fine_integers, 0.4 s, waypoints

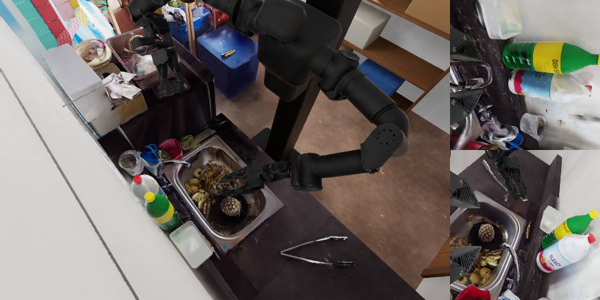R 439 -180 452, 29 69 -67, 46 -71 -53, 52. L 511 190 265, 76 -50 -42, -52 -85 7, 41. Camera 744 468 1188, -33 -38 -87, -75 66 0
43926,-18048,45215,-23371,-4486,-5836,5185,51135,18992,26461,23085,-5977,14481,4070

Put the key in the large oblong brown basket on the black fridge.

49312,-9345,41055,-22227,-2504,-4075,4848,51410,8476,31574,20093,-7984,14875,0
